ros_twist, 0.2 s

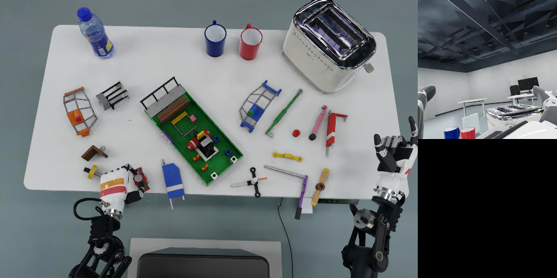R 463 -467 256, 78 35 52, 48 -86 -15, 105, tips -6 68 201, -8 195 210, -16 119 145, -37 123 145, -55 128 144. L 339 212 49, 29 -41 -86, 90 43 10, 33, tips -16 117 185, -11 178 186, 1 134 131, 21 141 129, 39 150 128. Camera 182 -12 1023, 29 1 -96, 4 -100 0

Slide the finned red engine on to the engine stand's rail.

right_twist: {linear: {x: 0.000, y: 0.000, z: 0.000}, angular: {x: 0.00, y: 0.00, z: 0.00}}
right_gripper: {position: 0.104}
right_thumb: {thumb_x: 0.000, thumb_y: 0.000, thumb_z: 0.000}
right_index: {index_x: 0.000, index_y: 0.000, index_z: 0.000}
right_middle: {middle_x: 0.000, middle_y: 0.000, middle_z: 0.000}
right_ring: {ring_x: 0.000, ring_y: 0.000, ring_z: 0.000}
right_little: {little_x: 0.000, little_y: 0.000, little_z: 0.000}
left_twist: {linear: {x: 0.001, y: -0.003, z: -0.001}, angular: {x: 0.00, y: 0.00, z: 0.00}}
left_gripper: {position: 0.034}
left_thumb: {thumb_x: 0.000, thumb_y: 0.000, thumb_z: 0.000}
left_index: {index_x: 0.000, index_y: 0.000, index_z: 0.000}
left_middle: {middle_x: 0.000, middle_y: 0.000, middle_z: 0.000}
left_ring: {ring_x: 0.000, ring_y: 0.000, ring_z: 0.000}
left_little: {little_x: 0.000, little_y: 0.000, little_z: 0.000}
